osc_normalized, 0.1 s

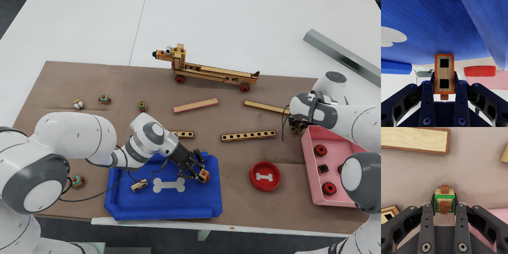R 594 -476 20, -1 0 -100, -10 -99 0, 32. L 331 -50 47, -40 -77 -50, 89 -46 0, 32. Camera 0 -1 975, 51 1 -86, 6 -100 2

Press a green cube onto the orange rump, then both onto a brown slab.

[0.000, 0.000, 0.000, 0.000, 0.000, 0.000, 0.99, 0.000, 0.000, 0.000, 0.002, -0.004, -0.001, 1.00]
